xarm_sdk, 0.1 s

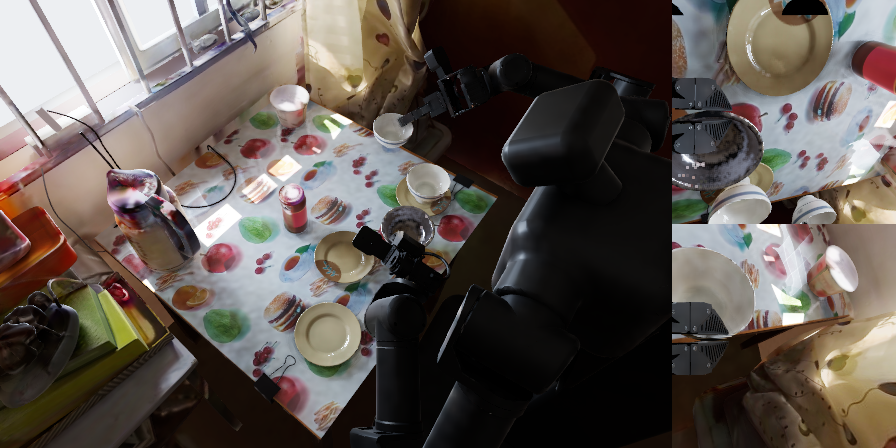R 471 -389 84, 64 4 -77, -21 -95 -22, 7. L 290 -21 68, 39 -52 -76, -9 -84 53, 10. Camera 70 529 996, 32 -46 -82, -82 -57 0
right.set_servo_cartesian([471.2, -388.9, 84.2, -163.7, -36.9, -22.4])
right.set_gripper_position(55)
left.set_servo_cartesian([290.3, -21.1, 68.5, 145.0, -22.1, 8.5])
left.set_gripper_position(78)

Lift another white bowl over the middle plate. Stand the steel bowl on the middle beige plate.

right.set_servo_cartesian([468.2, -360.6, 89.9, -163.8, -36.9, -19.3])
right.set_gripper_position(0)
left.set_servo_cartesian([310.5, -2.4, 68.4, 145.6, -22.2, 4.7])
left.set_gripper_position(0)
